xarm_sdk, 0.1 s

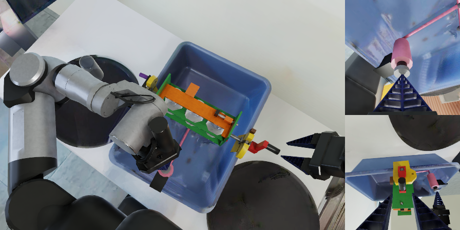R 440 -182 270, -10 50 -86, -99 -7 7, 39. L 220 69 182, -11 -24 -97, 91 -42 0, 0. Camera 190 22 935, 23 16 -96, 57 -82 0
right.set_servo_cartesian([440.2, -182.3, 269.7, 175.3, 30.0, -88.1])
right.set_gripper_position(324)
left.set_servo_cartesian([220.5, 68.8, 182.4, 179.8, 15.2, 65.2])
left.set_gripper_position(0)

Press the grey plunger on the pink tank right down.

right.set_servo_cartesian([440.3, -182.1, 269.8, 175.3, 30.0, -88.2])
right.set_gripper_position(326)
left.set_servo_cartesian([219.5, 68.8, 177.9, 180.0, 15.3, 65.1])
